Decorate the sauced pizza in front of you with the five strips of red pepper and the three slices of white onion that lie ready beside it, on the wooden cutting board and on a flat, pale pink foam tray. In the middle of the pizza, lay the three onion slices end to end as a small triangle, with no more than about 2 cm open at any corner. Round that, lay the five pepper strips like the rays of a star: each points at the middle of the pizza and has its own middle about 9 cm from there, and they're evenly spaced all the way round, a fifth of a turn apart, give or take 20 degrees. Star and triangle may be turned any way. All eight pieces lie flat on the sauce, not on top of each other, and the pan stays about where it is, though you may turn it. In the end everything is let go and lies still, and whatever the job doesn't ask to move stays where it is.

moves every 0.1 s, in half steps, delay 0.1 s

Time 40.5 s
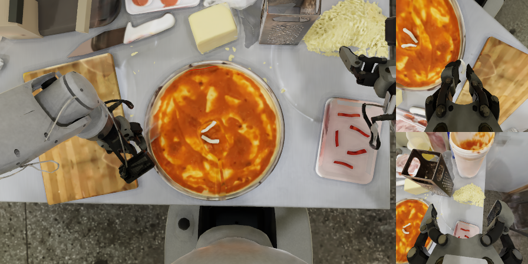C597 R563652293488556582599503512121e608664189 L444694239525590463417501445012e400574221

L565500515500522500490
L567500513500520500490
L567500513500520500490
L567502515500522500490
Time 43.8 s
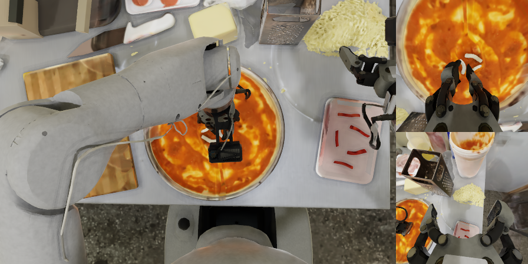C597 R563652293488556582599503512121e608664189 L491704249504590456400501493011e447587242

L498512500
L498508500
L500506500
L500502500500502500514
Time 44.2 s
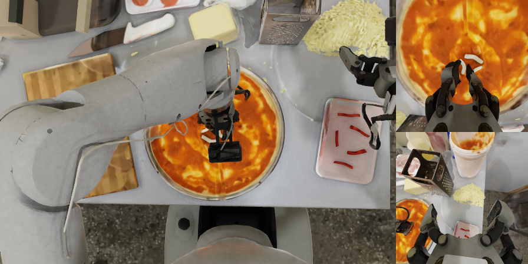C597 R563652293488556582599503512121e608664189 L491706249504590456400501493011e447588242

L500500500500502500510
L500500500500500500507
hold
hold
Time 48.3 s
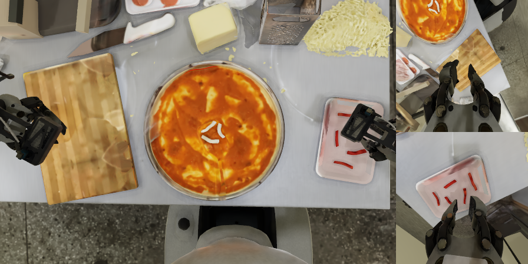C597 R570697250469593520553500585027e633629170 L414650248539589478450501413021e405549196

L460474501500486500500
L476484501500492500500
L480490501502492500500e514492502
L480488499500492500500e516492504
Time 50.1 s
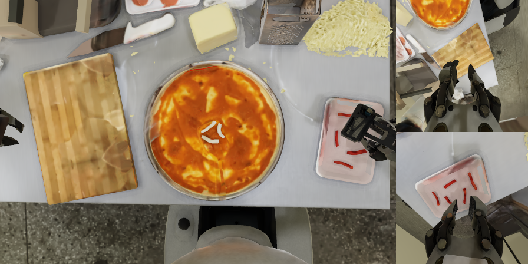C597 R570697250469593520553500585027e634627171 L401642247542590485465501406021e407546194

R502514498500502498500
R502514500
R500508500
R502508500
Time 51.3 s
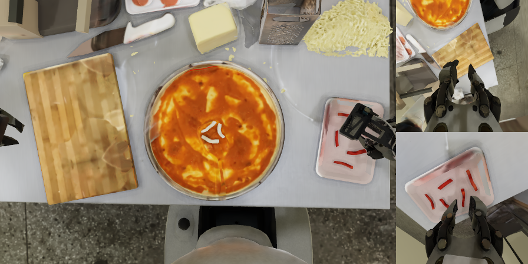C597 R572703251470593520554499584027e633628171 L401642247542590485465501406021e407546194

R498508500
R498506500
R498506500
R500506500
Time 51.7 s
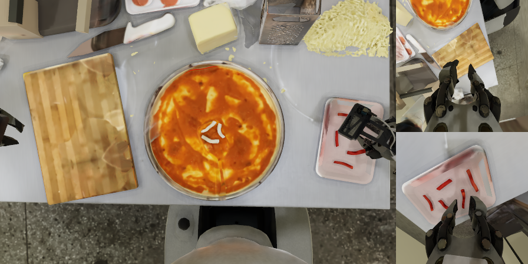C597 R572705251470593520554499584027e633629171 L401642247542590485465501406021e407546194

R498504500
R498504500
R498504500
R498504500
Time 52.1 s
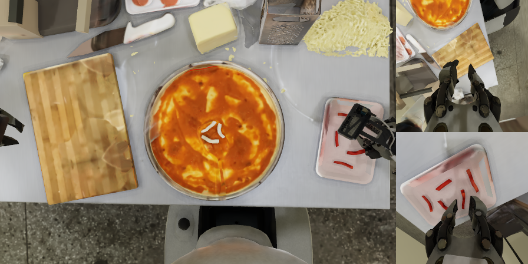C597 R572705251470593520554499584027e633630171 L401642247542590485465501406021e407546194

R498504500
R500504500
R498504500
R498504500
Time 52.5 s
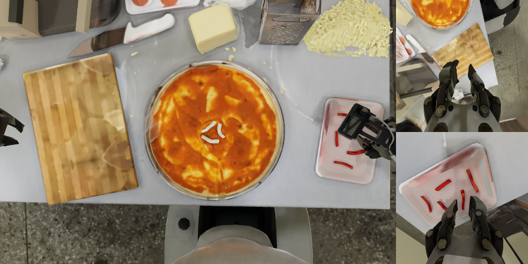C597 R572706251470593521554499584027e633630171 L401642247542590485465501406021e407546194

R498504500
R500504500
R500506500
R500500500
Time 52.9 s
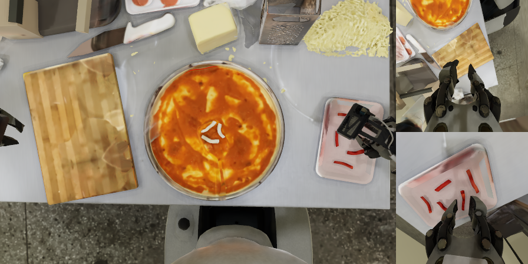C597 R571706251470593521554499584027e633630171 L401642247542590485465501406021e407546194

hold
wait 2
R500500500
R500498500
R500498500500500500474
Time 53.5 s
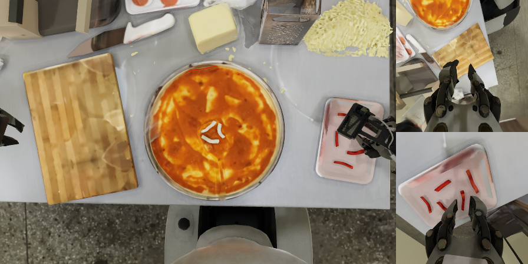C597 R571706251470593520554499584027e633631171 L401642247542590485465501406021e407546194

R500498500500500500474
R498500500500500500486
R498500500500500500495
R500498500500500500495
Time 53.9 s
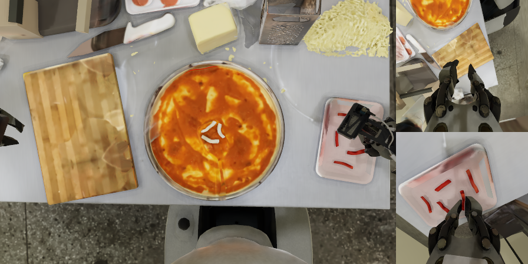C597 R572706251470593520554499584007e633630171 L401642247542590485465501406021e407546194

R500498500500500500495
R500490500
R500480500
R500468500
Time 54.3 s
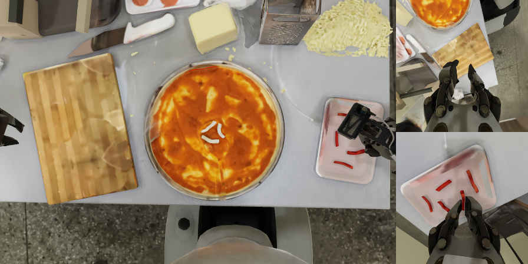C597 R571705251470593520554500584007e633630171 L401642247542590485465501406021e407546194

R500460500
R502474500
R502492502
hold
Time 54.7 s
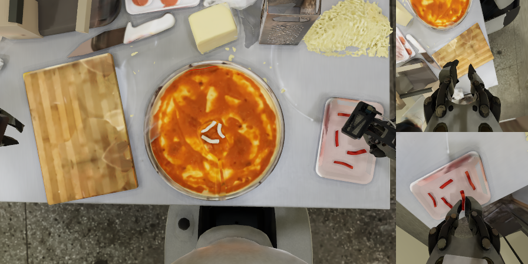C597 R572699251470593520554499584007e634627171 L401642247542590485465501406021e407546194

hold
hold
hold
R492484501
R486468502
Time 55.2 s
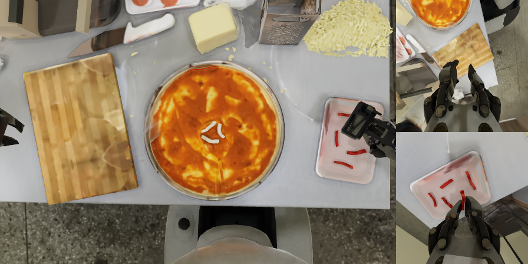C597 R571699251470593520555500584007e634627172 L401642247542590485465501406021e407546194

R462468509502504500495
R444478515502508500495
R435484516502506498495
R418486522506506503495
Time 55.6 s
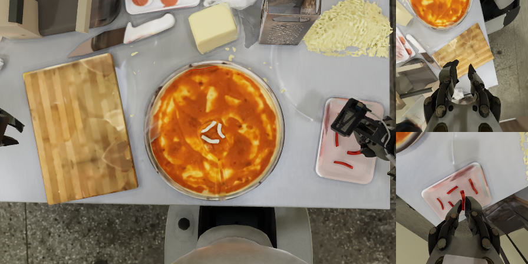C597 R563695252473594521559499580007e632631178 L401642247542590485465501406021e407546194

R413488521503506506495
R415492517501506506495e464556558
R419494518501508504495e466536562
R427496517502508500495
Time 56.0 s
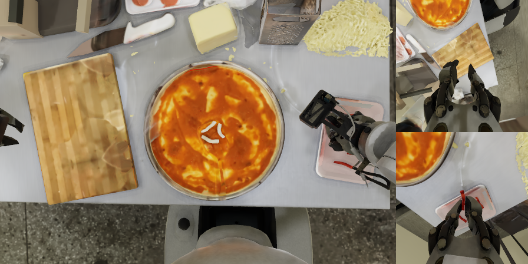C597 R549694255472593523564500577007e625645186 L401642247542590485465501406021e407546194

R423494516502508502495
R422496514502508502495e455528563
R422496514502508502495e463506570
R427496515502508500495
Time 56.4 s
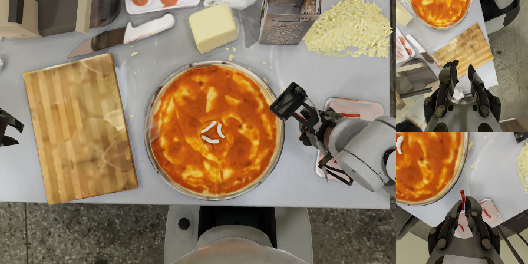C597 R533693259474593526571499571007e615652200 L401642247542590485465501406021e407546194

R427496517500508500495
R425496514500508500495e458486575
R427496517502508500495
R427496517502508500495
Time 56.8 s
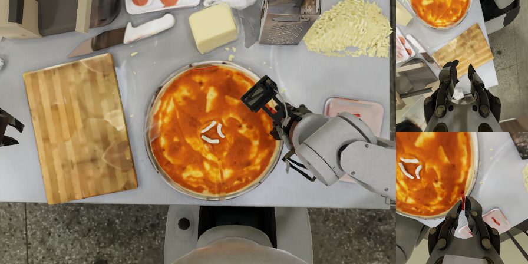C597 R520693262477593528576499565007e606651214 L401642247542590485465501406021e407546194

R426496512500508500495e447482564
R427496515502508500495
R427496517502508500495
R426498512500508500495e437480552
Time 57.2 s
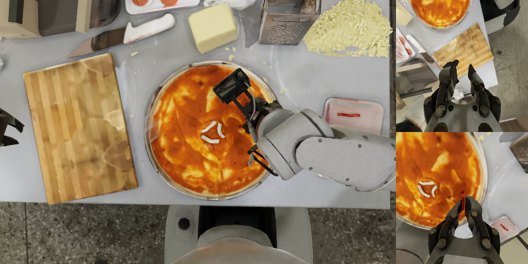C597 R506693265479593530581500559007e595648225 L401642247542590485465501406021e407546194

R426496512502508500495
R427496515502508500495
R426498510500506500495
R426498510500506500495e429472537
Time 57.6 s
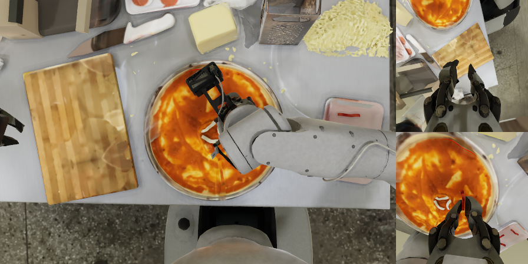C597 R492693268481593532585500553007e582646233 L401642247542590485465501406021e407546194

R426504510500508500495e429470533
R431506517502508498495
R455506506
R465514503502502500495
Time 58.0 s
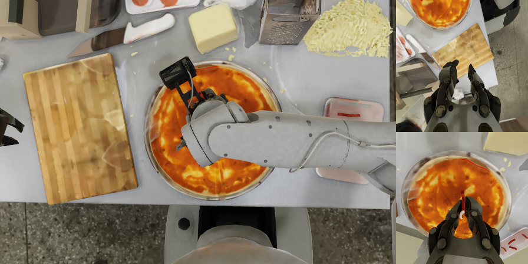C597 R480694270482593532587500549007e570643237 L401642247542590485465501406021e407546194

R469524506502504500495e469498502
R470528500e469496502
R479516503500502500495
R488516502
